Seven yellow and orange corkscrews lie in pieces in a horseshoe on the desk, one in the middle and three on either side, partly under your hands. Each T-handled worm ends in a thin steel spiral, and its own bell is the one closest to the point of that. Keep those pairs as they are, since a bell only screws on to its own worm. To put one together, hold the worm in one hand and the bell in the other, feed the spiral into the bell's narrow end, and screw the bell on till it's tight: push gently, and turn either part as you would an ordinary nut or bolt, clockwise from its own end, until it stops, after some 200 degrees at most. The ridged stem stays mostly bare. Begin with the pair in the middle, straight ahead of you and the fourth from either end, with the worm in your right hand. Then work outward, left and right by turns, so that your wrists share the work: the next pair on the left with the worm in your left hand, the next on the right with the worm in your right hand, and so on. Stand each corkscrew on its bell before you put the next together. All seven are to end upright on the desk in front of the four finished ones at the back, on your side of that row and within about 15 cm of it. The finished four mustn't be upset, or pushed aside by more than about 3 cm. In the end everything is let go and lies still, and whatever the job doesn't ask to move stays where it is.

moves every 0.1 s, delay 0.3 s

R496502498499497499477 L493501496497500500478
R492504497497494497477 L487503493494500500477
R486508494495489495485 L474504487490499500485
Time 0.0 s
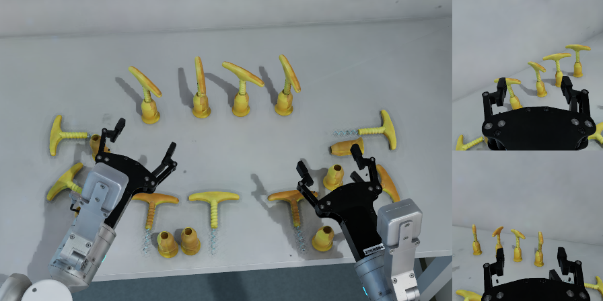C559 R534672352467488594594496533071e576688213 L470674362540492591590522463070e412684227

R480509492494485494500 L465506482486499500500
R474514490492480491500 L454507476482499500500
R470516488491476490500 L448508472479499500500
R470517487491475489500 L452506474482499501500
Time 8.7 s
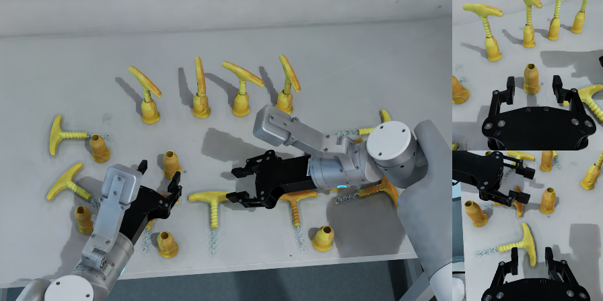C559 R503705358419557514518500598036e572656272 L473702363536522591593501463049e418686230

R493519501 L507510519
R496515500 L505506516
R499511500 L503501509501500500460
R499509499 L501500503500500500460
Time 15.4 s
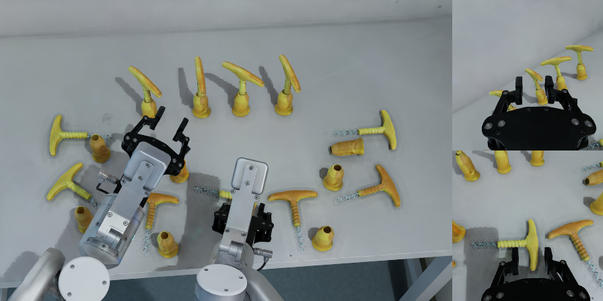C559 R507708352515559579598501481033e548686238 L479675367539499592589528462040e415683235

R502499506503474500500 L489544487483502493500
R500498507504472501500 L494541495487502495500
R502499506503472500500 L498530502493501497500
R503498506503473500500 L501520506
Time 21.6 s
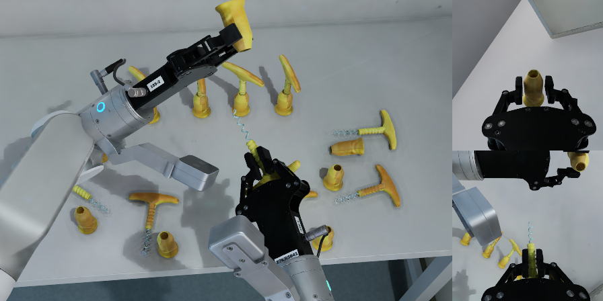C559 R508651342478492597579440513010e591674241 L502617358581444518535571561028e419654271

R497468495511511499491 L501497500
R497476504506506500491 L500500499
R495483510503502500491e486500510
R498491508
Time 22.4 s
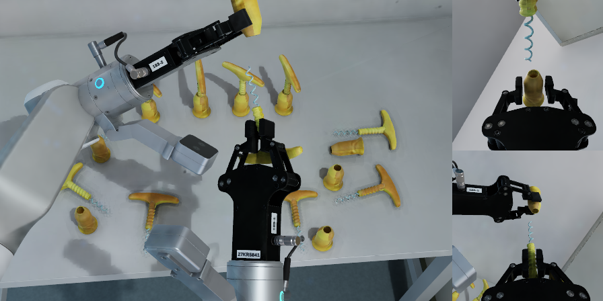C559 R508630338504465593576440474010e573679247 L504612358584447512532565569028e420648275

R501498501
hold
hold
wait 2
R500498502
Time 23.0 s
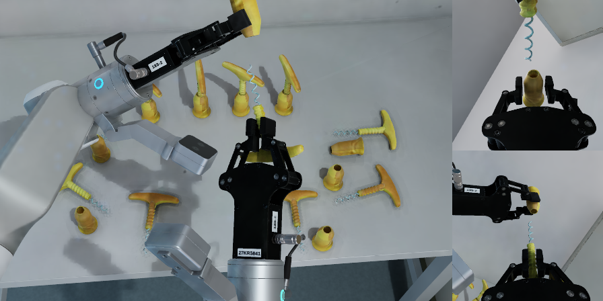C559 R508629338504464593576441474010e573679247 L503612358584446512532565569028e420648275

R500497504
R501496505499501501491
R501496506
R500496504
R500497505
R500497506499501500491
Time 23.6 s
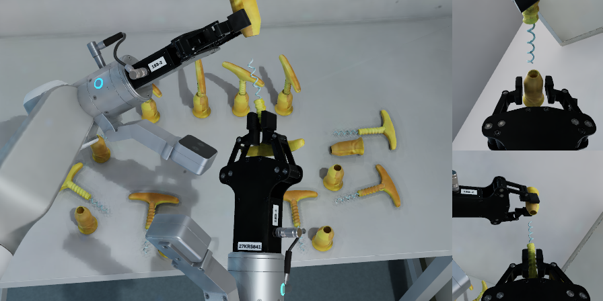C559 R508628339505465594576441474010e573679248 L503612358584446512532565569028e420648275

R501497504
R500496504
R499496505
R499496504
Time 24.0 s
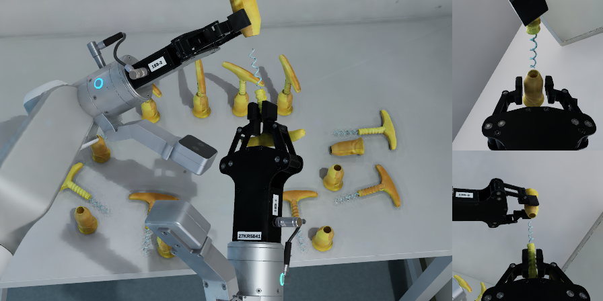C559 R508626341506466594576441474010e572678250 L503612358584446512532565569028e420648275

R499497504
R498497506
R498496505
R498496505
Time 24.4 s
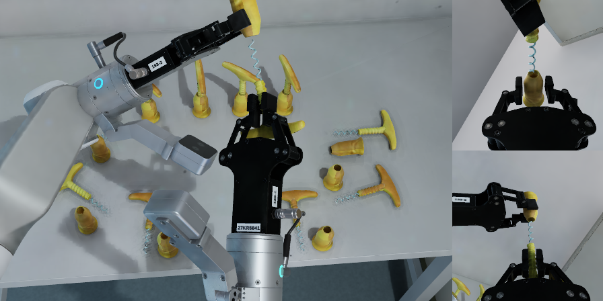C559 R508625343506466594576441474010e571677251 L503612358584446512532565569028e420648275

R498496505
R499496505
R499496505
R498496505e492500502
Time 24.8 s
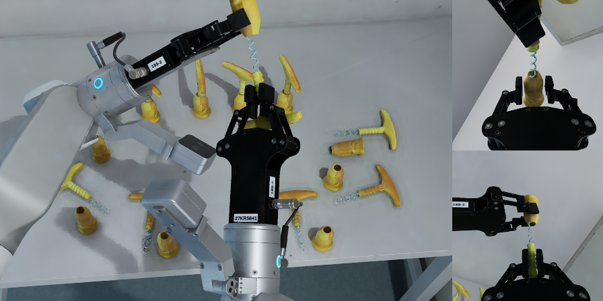C559 R507623345506466594576441474010e569676253 L503612358584446512532565569028e420648275

R498496505e492501502
R499497505
R498496505
R498496504
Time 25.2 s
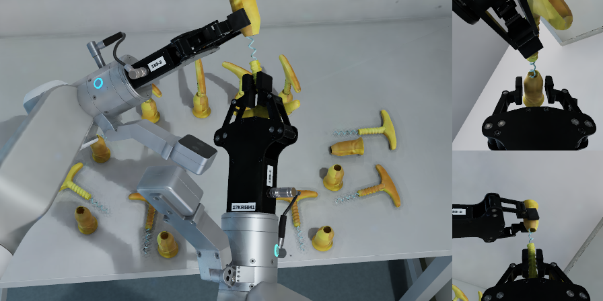C559 R507621347506466594576441474010e568676254 L503612358584446512532565569028e420648275

R498496505
R498496506
R499496505
R499497504
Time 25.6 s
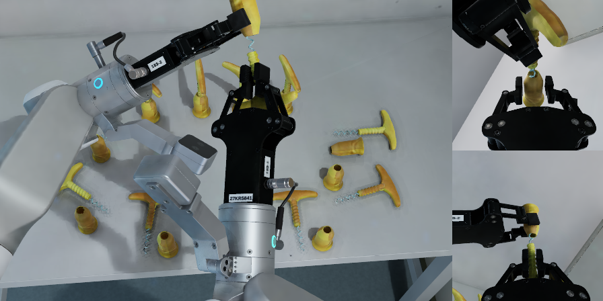C559 R506620349506466594576441474010e567675256 L503612358584446512532565569028e420648275

R499496503
R498496503
R498496503
R498496504
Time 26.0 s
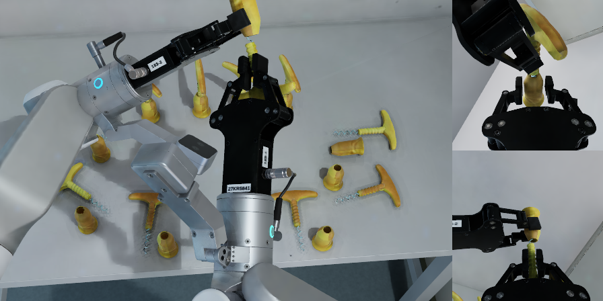C559 R506619351506466594576441474010e566674257 L503612358584446512532565569028e420648275

R498496504
R500500500
R500500500 L503501498
L503501498
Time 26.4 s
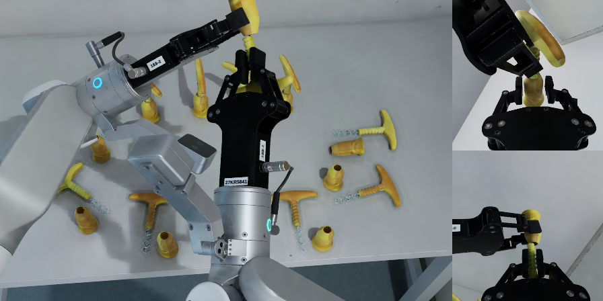C559 R505618352506466594576440474010e565674258 L503611358583446512532565569028e420648275

L502501498
L502501499
R500499500498495505491 L502501499
R500499500496490511491 L502500498
R501498499496489514491 L503500498
R501499499496489514491 L503500498
R501499499496488513491 L503500498
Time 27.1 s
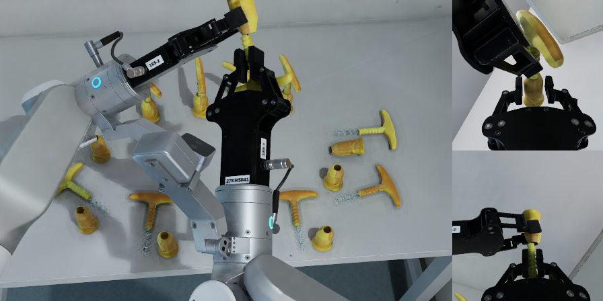C559 R505618352503469595580444479010e565674257 L503612358583446513532565569028e420648275

R501499499496488513491 L503500498
R501499499496489513491 L503500498
R501499499496489513491 L503500498
R501499499496488514491 L503500498
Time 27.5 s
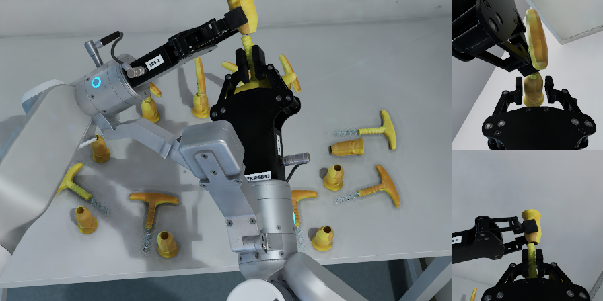C559 R505618352492475596592460497010e567676254 L503612358583446513532565569028e420648275

R501500500496488514491 L502500498
R500500500496489513491
R500500500495489513491
R500501500495488513491
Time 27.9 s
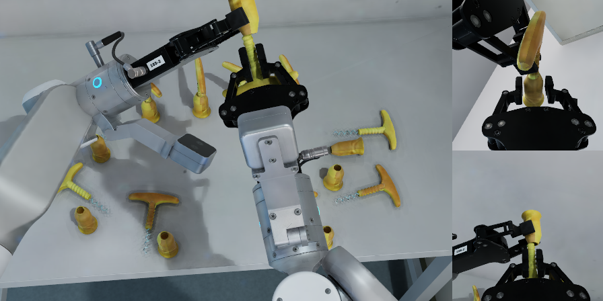C559 R505618352480478596597479515010e569679250 L503612358583446512532565569028e420648275

R500500500496488513491
R499500501496488513491
R499501501495489513491
R499501501495489513491
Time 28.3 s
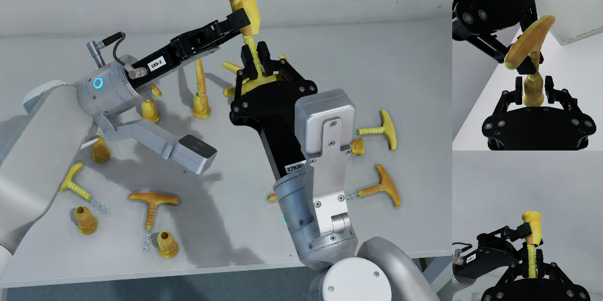C559 R505617352468479592595500533010e569681247 L503612358584446512532565569028e420648275

R499501500495488513491
R499501501495488514491
R499500501496488514491
R499500501496489513491
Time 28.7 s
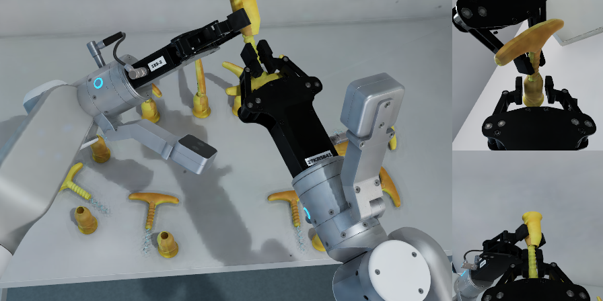C559 R505617353457478588586519547010e568682244 L503612358584446512532565569028e420648275

R500501501495489513491
R500501500495488513491
R500502500495488513491
R500501501495489513491
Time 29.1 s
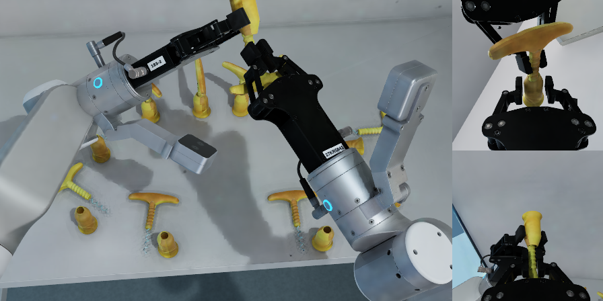C559 R505617353447474581571539559010e566683243 L503611358583446512532565569028e420648275

R499501501495489513491
R499500502496489514491e501498503
R499500502496488514491e503498504
R499501501496489512491
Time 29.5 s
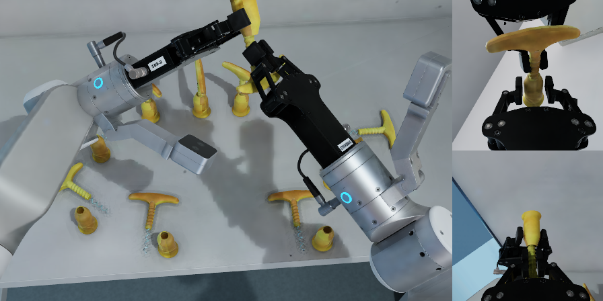C559 R505617353439469573551555566010e565684243 L503612357584446512532565569028e420648275

R499501501495489512491
R499500501495488513491
R499499502495488513491
R499499502496489513491e501496507
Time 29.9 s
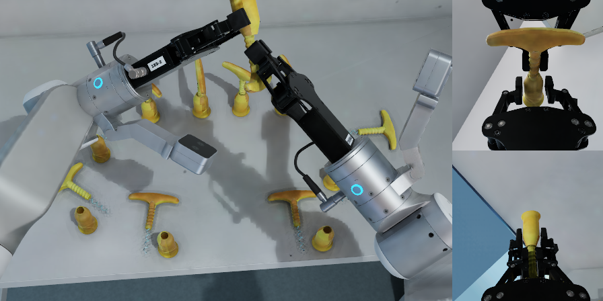C559 R505617353434461564527567569010e564683244 L503612358584446512532565569028e420648275

R499499502496489513491e503496506
R499500501496489513491
R500500500500500500491
R500500500500500500491
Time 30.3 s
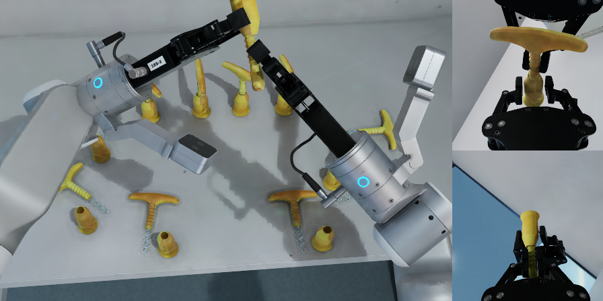C559 R505617353432452555501575567010e563682245 L503611358584446512532565569028e420648275

R500499499499498503491
hold
hold
hold
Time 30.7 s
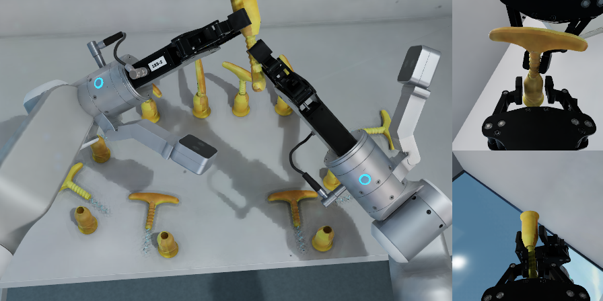C559 R506617353432448553492576565009e563682246 L503612358584446512532565569028e420648275

R499499500500500500519
R499499500500500500519
R500499500500500500515
L498498501
L499498501
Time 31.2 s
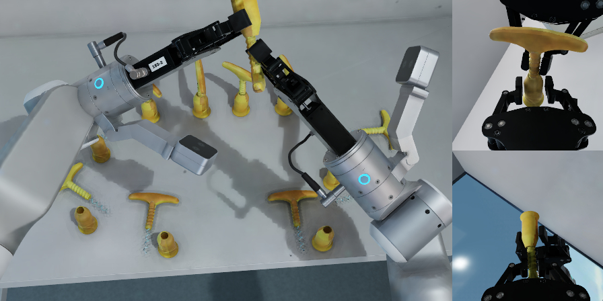C559 R506617353433448553492576565018e563682246 L504612357584447512532565569028e420648275

L499498501
L499498501
L499499501
L499499500
R511500503
R521498506
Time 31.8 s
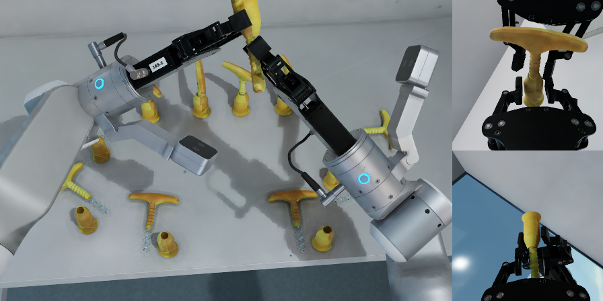C559 R505617353433448553492576565027e563682246 L504612358584447512532565569028e420648275

R527496508
R526496507
R518503504500501497521 L498505502497499498490
R510510500500503494521 L496509503494499496490
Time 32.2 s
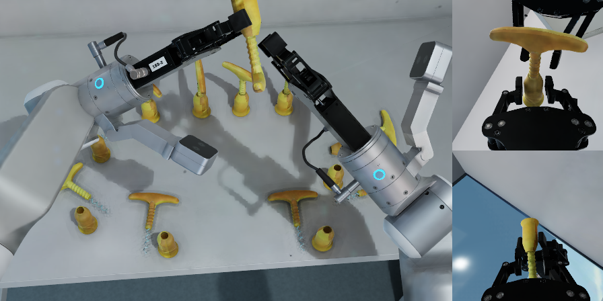C559 R511616355432448553492576564027e565681247 L504612358584446512532565569028e420648275

R508520497500506488513 L493518504489498493490
R511527497500508483500 L490523505486498491490
R515534495500510478500 L488533506481498488490
R517540494499512475500 L486537508477497485490
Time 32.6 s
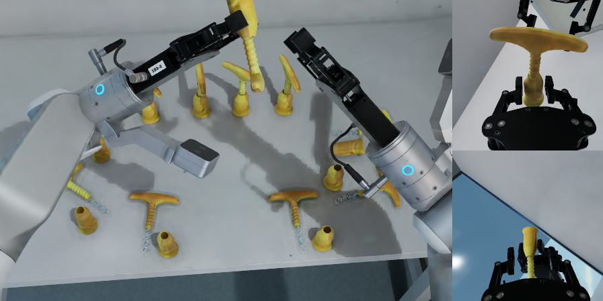C559 R517619356431453555500576565046e571680247 L502614359581443516534568565028e420651273

R519543493499513474500 L485541507475496484490
R519543493500513473500 L485541507475496484490
R518544493500513473500 L485542506476497484490
R517544492499512473500 L486541507476497484490
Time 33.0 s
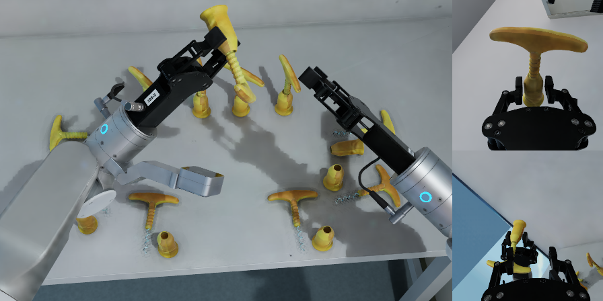C559 R524633354429477566535571562047e581680239 L497625362568436537546576546028e419663265

R516544491498512473500 L487540507475497484490
R516544491499512473500 L486540506475497483490
R515543491499512474500 L486540505476497483490
R515543491499512474500 L487540506476497484490
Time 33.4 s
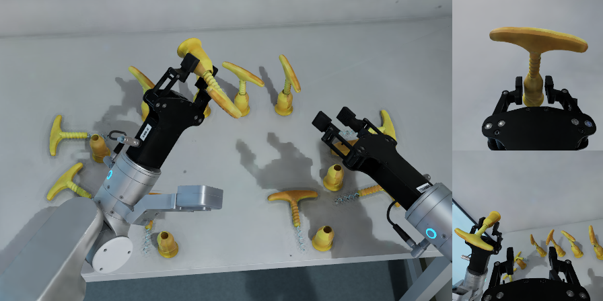C559 R534653352443508582575545548047e591679228 L489644367548442566565574518028e421676252

R511537492499509478500 L487539506476497484490
R509532493499507482500 L487538506476497483490
R507523495499505487500 L487538506476497483490
R503518495499504491500 L487537506476496484490
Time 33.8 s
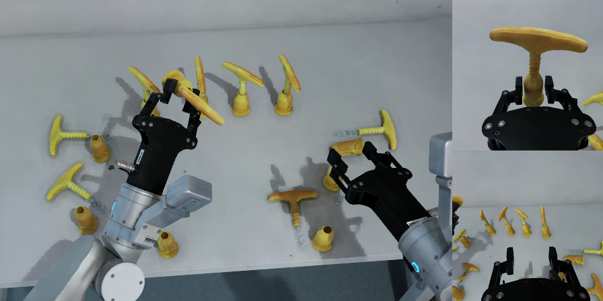C559 R541670350465525590593514533047e595677222 L482661370531461586581559498028e424682243

R501509497499502495500 L487537506476496484490
R497505498 L487536506477497483490
R498501499 L486536507477497483490
L486536508476496484490
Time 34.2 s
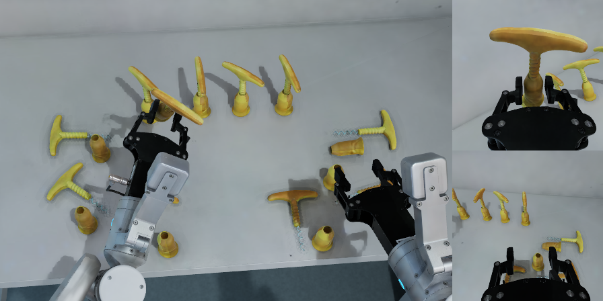C559 R544676349475530592596501526047e596677220 L476675373521485597592538486028e427686237

L490536513481497486490
L494536518485497488490e506493519
L498535520491498494490e502490522
L502526521
